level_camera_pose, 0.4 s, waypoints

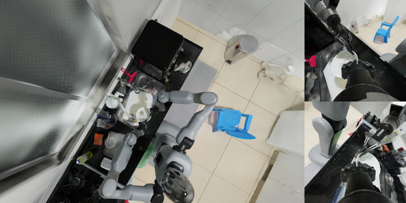R -14 1371 -34, -38 74 -56, -91 -41 8, 8. L -41 1372 -71, 44 76 48, 45 27 -85, 8. Camera 1572, 0 100 8, 100 0 0
R497843242462574444409459508008 L490843232544576548545527415008

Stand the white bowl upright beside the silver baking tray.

R496843242462574444409459508031 L489843232544575549546528416000
